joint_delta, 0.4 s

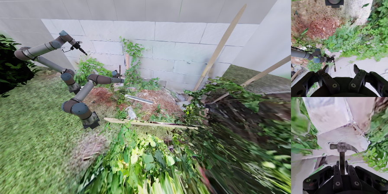R joints 121 -12 46 -173 -78 -3, 761 302 73, 54 56 -63, -67 74 9, 24. L joints 71 -125 113 -103 -82 -15, 379 428 540, 47 -2 -88, 2 100 -1, 88. Camera 137 -1172 998, 47 52 -71, 74 -67 0

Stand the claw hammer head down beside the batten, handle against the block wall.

R500507496496500499476
